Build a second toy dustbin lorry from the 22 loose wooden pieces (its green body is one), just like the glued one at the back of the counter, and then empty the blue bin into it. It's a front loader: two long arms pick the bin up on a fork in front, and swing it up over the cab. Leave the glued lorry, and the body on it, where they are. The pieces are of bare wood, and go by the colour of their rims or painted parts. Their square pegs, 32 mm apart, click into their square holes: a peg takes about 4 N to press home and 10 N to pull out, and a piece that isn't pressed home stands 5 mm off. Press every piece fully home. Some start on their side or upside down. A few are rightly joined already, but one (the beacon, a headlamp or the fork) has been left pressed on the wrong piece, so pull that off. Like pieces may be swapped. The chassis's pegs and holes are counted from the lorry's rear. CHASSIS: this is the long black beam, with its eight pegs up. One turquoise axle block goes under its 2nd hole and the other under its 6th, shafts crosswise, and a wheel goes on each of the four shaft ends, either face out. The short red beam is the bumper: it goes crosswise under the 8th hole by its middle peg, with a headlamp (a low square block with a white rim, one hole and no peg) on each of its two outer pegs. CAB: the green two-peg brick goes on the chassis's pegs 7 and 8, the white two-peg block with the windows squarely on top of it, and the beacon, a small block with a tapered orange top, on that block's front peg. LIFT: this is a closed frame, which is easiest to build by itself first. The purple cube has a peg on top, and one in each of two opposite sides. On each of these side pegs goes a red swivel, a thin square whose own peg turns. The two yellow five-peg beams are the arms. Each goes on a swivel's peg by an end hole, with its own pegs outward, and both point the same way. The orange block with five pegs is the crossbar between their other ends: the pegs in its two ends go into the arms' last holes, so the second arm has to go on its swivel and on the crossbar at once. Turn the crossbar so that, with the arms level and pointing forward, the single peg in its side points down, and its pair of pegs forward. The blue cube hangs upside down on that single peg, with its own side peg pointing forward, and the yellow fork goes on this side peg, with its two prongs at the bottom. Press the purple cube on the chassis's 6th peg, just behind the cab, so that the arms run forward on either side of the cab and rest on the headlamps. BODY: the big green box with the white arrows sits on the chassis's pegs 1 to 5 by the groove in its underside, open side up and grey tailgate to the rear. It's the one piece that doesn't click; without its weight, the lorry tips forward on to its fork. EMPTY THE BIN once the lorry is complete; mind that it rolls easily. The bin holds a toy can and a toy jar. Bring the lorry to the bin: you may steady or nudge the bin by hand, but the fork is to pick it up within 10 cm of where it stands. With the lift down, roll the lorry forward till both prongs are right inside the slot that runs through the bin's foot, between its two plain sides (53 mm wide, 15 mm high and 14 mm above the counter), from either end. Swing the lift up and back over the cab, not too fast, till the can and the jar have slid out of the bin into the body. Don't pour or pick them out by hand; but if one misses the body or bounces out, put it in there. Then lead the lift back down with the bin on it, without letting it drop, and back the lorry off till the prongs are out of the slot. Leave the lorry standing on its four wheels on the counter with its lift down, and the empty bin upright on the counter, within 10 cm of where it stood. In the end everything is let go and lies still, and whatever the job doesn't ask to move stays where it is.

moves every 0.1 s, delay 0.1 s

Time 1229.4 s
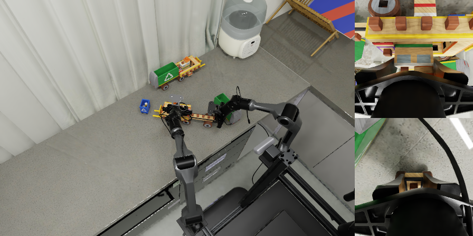C558 R557806442467594507481500402031 L505793455517563576402504518063

R493498511501501504490 L494485510505501505490
R493499509501501504490 L495486508504501504490
R494501507501501503490 L495489506504501504490
R495503505 L496492504504501504490
R497505504 L497495504504501504490
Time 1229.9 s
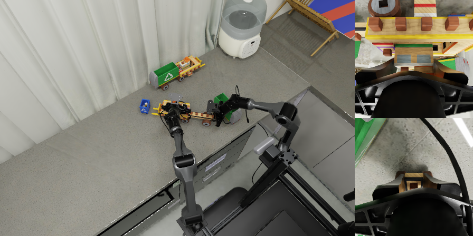C558 R555807444465593508480501402031 L504793457517562577402503519063

R497505504 L497495504503501504490
R499504503 L499495503503501503490
R501503502 L500495502502501503490
R501503501 L500496502502501503490
R501503501 L500496502502501503490
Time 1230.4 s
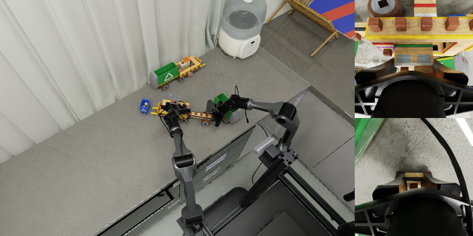C558 R554807445464593508480501402031 L503792457516561578402502519063

R501503501 L501496502502501503490
R501503501 L501496501
R501502501 L501496501
R502502501 L501497501
R502501500 L501497501
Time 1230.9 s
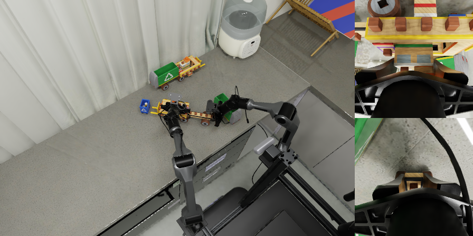C558 R554808445463592508480501402031 L503792458516560578402501519063

R502501500 L501497501
R502501500 L501497500
R502501500 L501497500
L501497501
L501497501
L501497500
L501497500
L501497501
L501497501500500501514
L501498500500500501511
L501498500500500500508
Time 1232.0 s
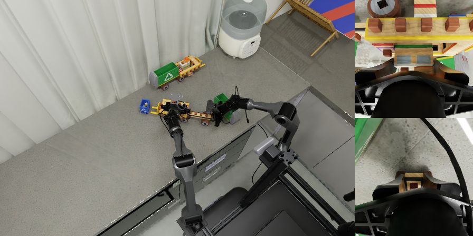C558 R554808445463592508479500402031 L502794458514561578402498519073

L503493500
L503488500502499498500
L503488500502499498500
L502489500
L502489500
L502490500
L502490500
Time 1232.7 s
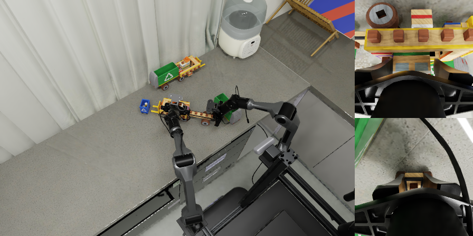C558 R554808446463592508478500402031 L503795457514562577402498519073

L502491501
L502493501
L501495501
L501496501
L501497501
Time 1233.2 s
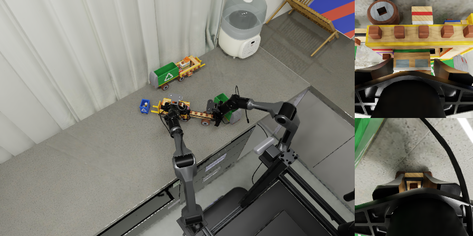C558 R555808446463592508478500402031 L503793457514561578402499519073

L501498501
hold
hold
L497503501
L493503500
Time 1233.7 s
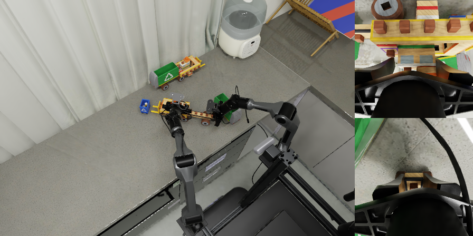C558 R555808446463592508478500402031 L505792458515561578402499520073

L494503500
L492496491
L490489481
L491484474
L492481471
L491480473502496504500
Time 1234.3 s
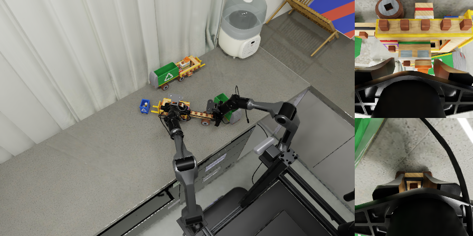C558 R555808446463592508478500402031 L502786451514560579402499519073

L491481476505493507500
L487486482509489511500
L484491487512486513500
L482498491514487513500
L482501493515490512500
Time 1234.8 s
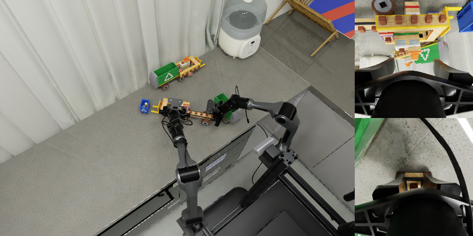C558 R555808446463592508478500402031 L498779442496551586401487504073

L484503496514494511500
L487503498512496510500
L487505498513499508500
L487506498514501508500
L486510497517504504500
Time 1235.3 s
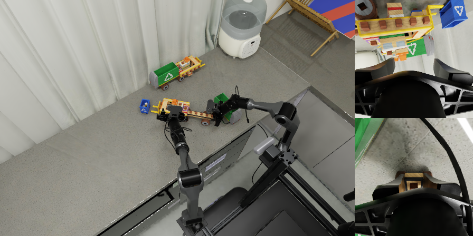C558 R555808446463592508478500402031 L492781439485534593403478492073

L485513496519508503500
L486518497519512498500
L490522497517515495500
L498518499512513495500
L502517499509514494500
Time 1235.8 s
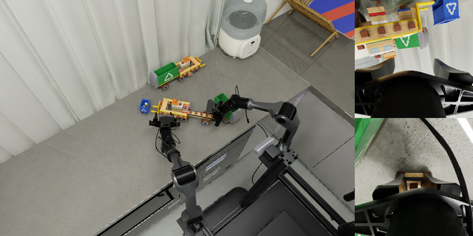C558 R555808446463592508478500402031 L483786437493515599402483496073

L504517499508514493500
L502518498507514492500
L503514498505510493500
L504512499505509494500
L506510500505509495500
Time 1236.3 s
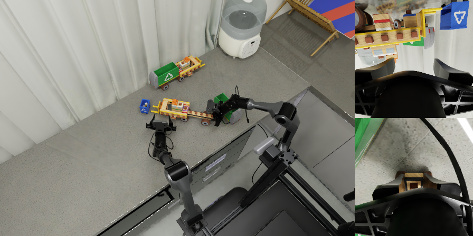C558 R555808446463592508478500402031 L482790436505508600401492506073

L505510500505510494500
L504510500504510494500
L503510499504510493500
L504509499504508494500
L504506499504506496500
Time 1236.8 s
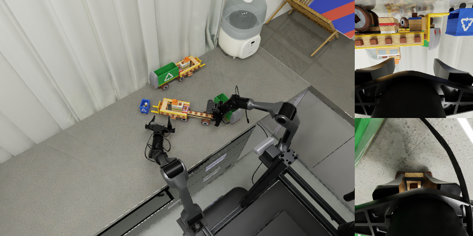C558 R555808446463592508478500402031 L482794436515503599401499515073

L505503499503504498500
L504502499502503499500
L504502499502503499500
L504502499502503499500
L503501500
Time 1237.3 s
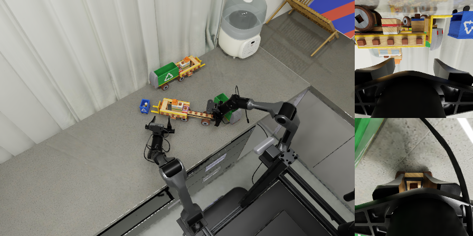C558 R555808446463592508478500402031 L483794436518501598402500518073

L502501500
hold
hold
hold
hold
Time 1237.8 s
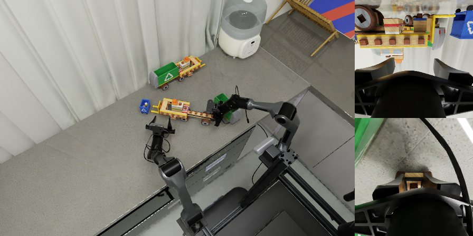C558 R555808446463592508478500402031 L483794436519500598402500519073

L502505509500500500485
L503508515500501500485
L505510518500502500493
L505510517
L504508514
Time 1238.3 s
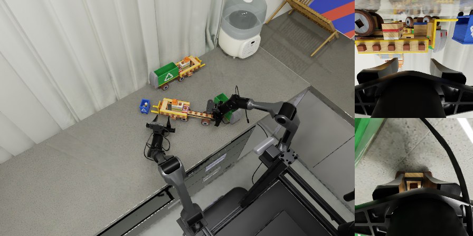C558 R555808446463592508478500402031 L484798441521500598402500521059

L503506511
L501505510
L500502507
L500503507
L500503507
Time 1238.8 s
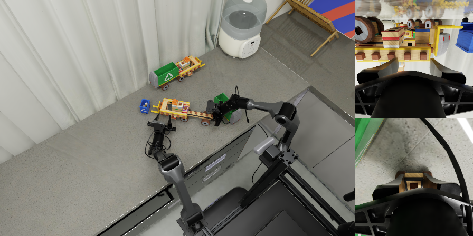C558 R555808446463592508478500402031 L485800444522500598402500522059

L500504508
L500503507
L500501505
L499499503
L499498502
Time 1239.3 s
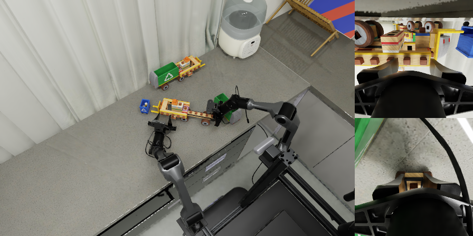C558 R555808446463592508478500402031 L485802446522500598402501522059

L499498502
L499498502
L500497501
L500497501
L500497500
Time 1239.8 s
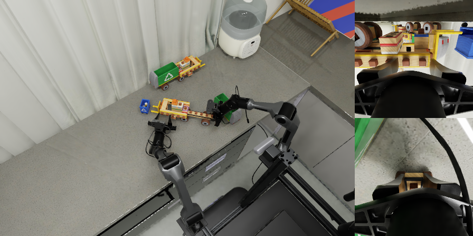C558 R555808446463592508478500402031 L485802446521501598402500521059

L500497500
L500497500
L500498500
hold
hold
hold
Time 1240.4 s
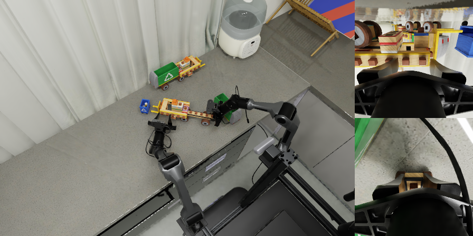C558 R555808446463592508478500402031 L485802446521501598402500521059

L500500500500500500460
L500500500500500500460
L500500500500500500460
L501500500500500500460
L501500500500500500460
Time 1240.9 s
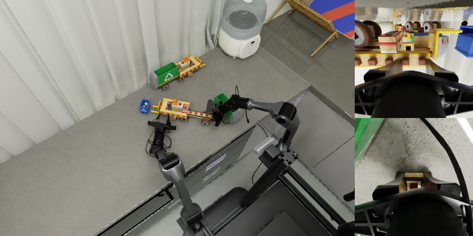C558 R555808446463592508478500402031 L485802446520501598402500520044

hold
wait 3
L500500500500500500515
L500500500500500500515
L500500500500500500512
hold
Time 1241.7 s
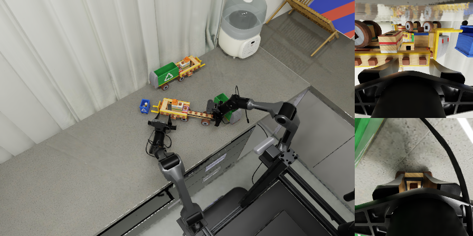C558 R555808446463592508478500402031 L485801446520500598402500520057

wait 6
L498494490
L496487481
L494478473
L495473469
L504460481496503500500
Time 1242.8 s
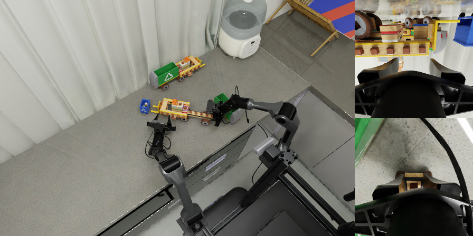C558 R555808446463592508478500402031 L483794440519500598402499519057

L512450494493504501500
L523452513489504502500
L528458527487503503500
L526473532487500502500
L519487530489497501500
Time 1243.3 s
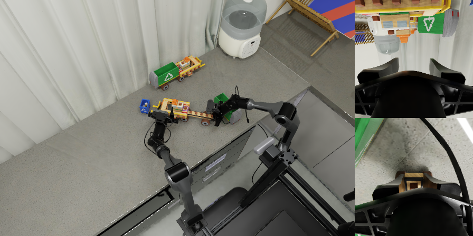C558 R555808446463592508478500402031 L492772445526510596404498526057

L511496525491494501500
L504500521492493501500
L497505515494494501500
L494511514493492500500
L493514514493491500500
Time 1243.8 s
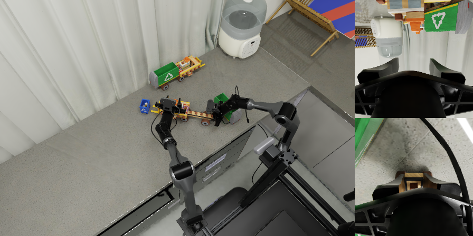C558 R555808446463592508478500402031 L499767452525516595403498526057

L493514514493490500500
L493512513494490500500
L492511512495490501500
L490510511495491501500
L490510511495491501500
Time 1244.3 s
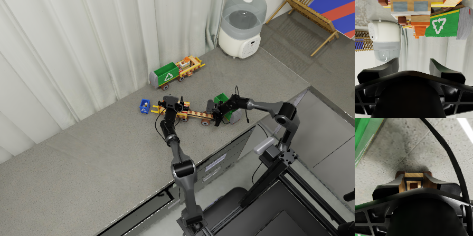C558 R555808446463592508478500402031 L502770455522521595403500522057

L489509510496490501500
L487508508497491502500
L485507506498492503500
L483506504499492503500
L483505504499492503500
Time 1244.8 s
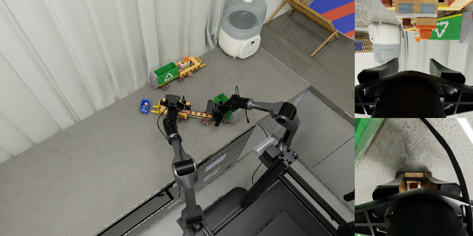C558 R555808446463592508478500402031 L504771457522523595402502522057

L483505504499492503500
L483505504499492502500
L485504503499493502500
L489502502499495501500
L493500501500497501500
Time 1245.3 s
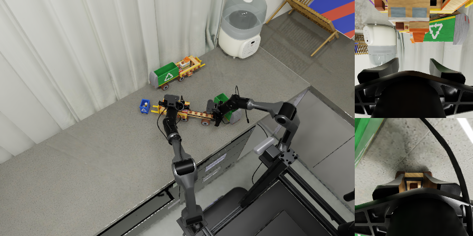C558 R555808446463592508478500402031 L500772458516525596401501516057

L497499500
hold
hold
hold
L500502500500500500460
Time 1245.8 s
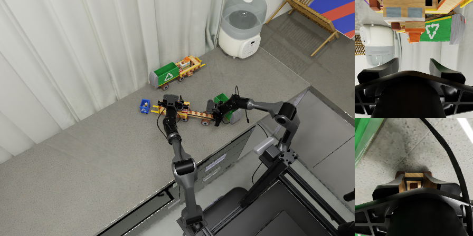C558 R555808446463592508478500402031 L500772458515525596401500515057

L500503500500500500460
L500505500500500500460
L500508500499500500477
L500511500499500500494
L501514499
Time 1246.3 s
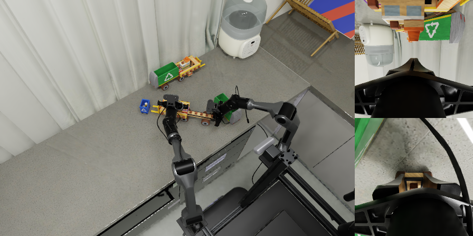C558 R555808446463592508478500402031 L499772458514524596401499515000

L501515499
L502515499
L503514500
L504513500
L504513499
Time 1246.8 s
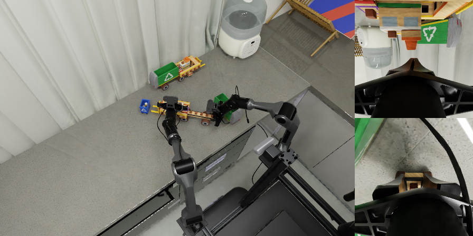C558 R555808446463592508478500402031 L498776458512524596401499513000

L503513499497502500500
L504512499497502500500
L504509498
L504505498
L505504498
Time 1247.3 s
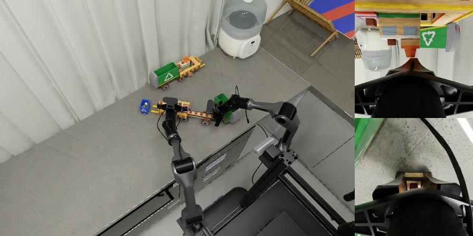C558 R555808446463592508478500402031 L498779458512526596401500512000

L505504498
L504504498
L504504498
L504503499
L504502499
L504502499
L503502499
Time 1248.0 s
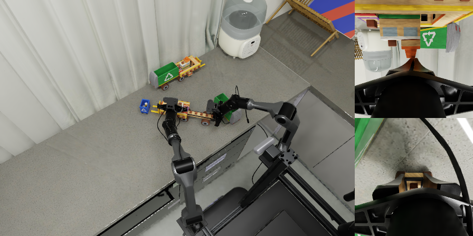C558 R555808446463592508478500402031 L498779458512527596401499513000

L502502499
L502502500
L501502500
L501502500
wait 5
L502500502501500499500
L503499504502500499500
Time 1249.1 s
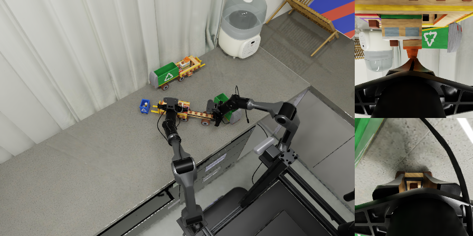C558 R555808446463592508478500402031 L499779458513526596401500514000

L502502504
L501505503500500500500
L500505503
L499507502
L499508502498500500500
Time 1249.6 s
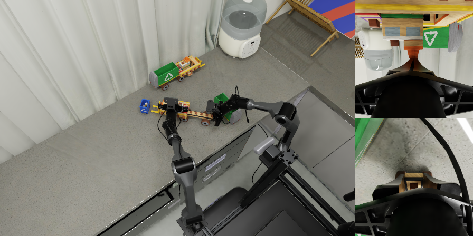C558 R555808446463592508478500402031 L499779458513525596401500514000

L499508502
L499508502
L499508502
L499508502
L499508502
L499508502
L499507502
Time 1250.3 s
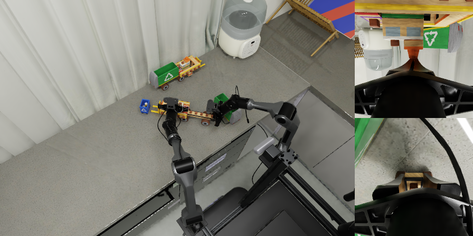C558 R555808445463592508478500402031 L499779458513526596401500514000

L499507502
L499507502
L499506501
L499506501
L499506500
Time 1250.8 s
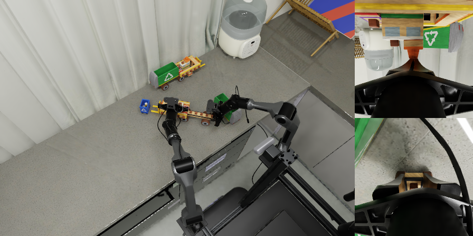C558 R555808445463592508478500402031 L499779459514525596401500514000

L499505500
L499505500
L499505500
L499505500
L499505500
L499505500
L499505500
L499505500
L499505500
L499505500
R502503499499500499490 L498512500498499501500
R504506498498500498490 L497520500496498502500
R504507498498500497490 L496524499495498502500
R505508498498499497490 L495528499494498501500
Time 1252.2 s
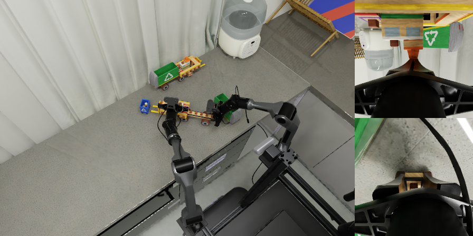C558 R555808445463592508478500402031 L499779459514525596401499515000

R505507498498499497490 L497526499492499501500
R505507498498499497490 L500524500489500501500
R505507498498499497490 L499524499490499502500
R505507498498499497490 L498525499492499504500
R505507498498499497490 L497526498497498505500
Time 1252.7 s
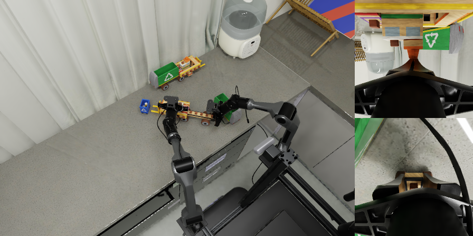C558 R555808445463592508478500402031 L499779459515529594401498516000

R505507498498500497490 L494527498499497503500
R504507498499500497490 L494529497500496500500
R504507498499500497490 L493530496500496496500
R504506497 L493530496498497495500
R503506498 L494530497495497495500
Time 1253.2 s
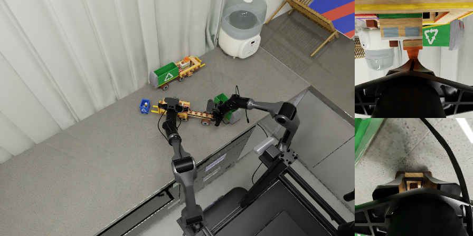C558 R555808445463592507478499402031 L499779459513522597401498514000

R503506498 L494529497491498496500
R503506498 L495527498489498498500
R503505499 L495526498489498501500
R503505498 L496526499490498505500
R502504499 L497521499494498504500
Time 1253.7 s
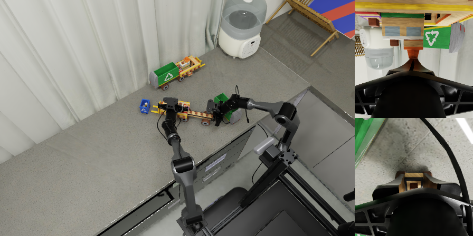C558 R555808446463593508479500402031 L499779459515525596401501515000

R501503499499500499490 L497517499496498502500
R501503499 L498514499498498501500
R500502499500500500490 L498513499
R499501500 L499510499498499500500
R498500500500500501490 L499507498499499499500
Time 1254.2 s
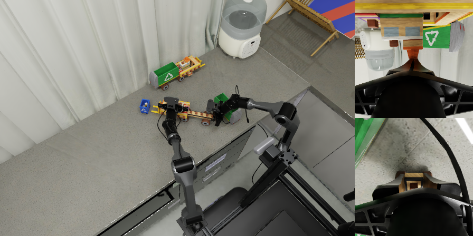C558 R555808446463593508479500402031 L500779459514525596401499515000

R498499501 L499505498
R497498501501500502490 L498504499
R497498501 L498505499
R497498501 L498505498
R497498501 L498505498
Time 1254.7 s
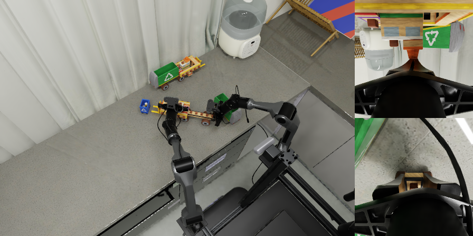C558 R555808446463593508479500402031 L499779459514525596401500515000

R497498501 L498505499
R497499501 L498505499
R497499501 L498505498
R498498501 L498505498
R498498501 L498505499
R498498501 L498505499
